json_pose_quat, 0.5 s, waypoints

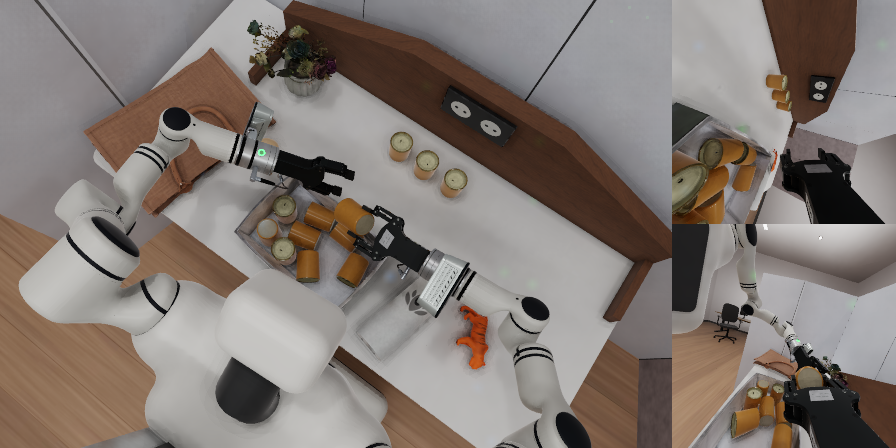R 305 52 228, -1 99 -15, 94 6 34, 48. L 360 139 181, 38 -86 -33, 36 -20 91, 60. Camera 76 -66 1118, 22 17 -96, 59 -81 -1
{"right": {"position": [0.305, 0.052, 0.228], "rotation": [0.377, -0.431, -0.622, -0.534], "gripper": 0.048}, "left": {"position": [0.360, 0.139, 0.181], "rotation": [0.575, 0.772, 0.268, 0.045], "gripper": 0.060}}

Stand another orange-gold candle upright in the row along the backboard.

{"right": {"gripper": 0.038}, "left": {"position": [0.285, 0.143, 0.209], "rotation": [0.684, 0.586, 0.419, -0.109], "gripper": 0.061}}
